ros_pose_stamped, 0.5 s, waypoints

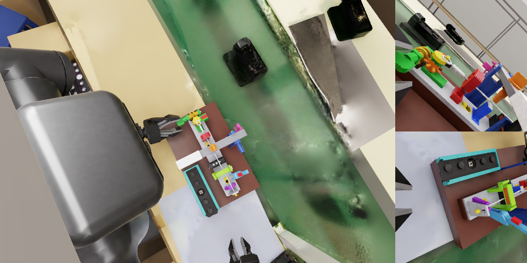R 199 -328 149, 20 55 -81, 94 -34 0, 25. L 213 133 95, 96 -17 -22, -28 -68 -68, 41. Camera 192 -67 973, 8 16 -98, 88 -48 0
right_pose: {position: {x: 0.1990, y: -0.3283, z: 0.1495}, orientation: {x: -0.779, y: -0.546, z: -0.252, w: 0.177}}
right_gripper: {position: 0.0246}
left_pose: {position: {x: 0.2132, y: 0.1333, z: 0.0945}, orientation: {x: -0.696, y: 0.357, z: -0.595, w: 0.185}}
left_gripper: {position: 0.0407}

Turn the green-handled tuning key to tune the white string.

right_pose: {position: {x: 0.1993, y: -0.3283, z: 0.1497}, orientation: {x: -0.778, y: -0.547, z: -0.252, w: 0.177}}
right_gripper: {position: 0.0244}
left_pose: {position: {x: 0.2160, y: 0.1371, z: 0.0947}, orientation: {x: -0.780, y: -0.033, z: -0.610, w: -0.133}}
left_gripper: {position: 0.0409}
